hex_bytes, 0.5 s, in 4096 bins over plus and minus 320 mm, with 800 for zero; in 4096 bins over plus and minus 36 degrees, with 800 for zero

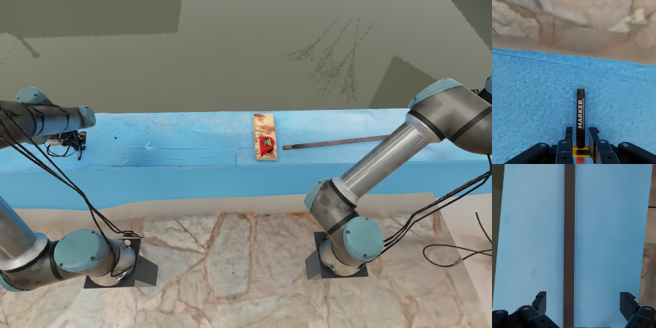R 957 861 735, 0 100 -1, 13 -1 -99, 87. L -718 966 642, 0 100 0, -99 0 -17, 23. Camera 984, 1 86 50, 100 -1 0

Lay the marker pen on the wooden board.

8008008008008008000118008006CA8007F5803FFF
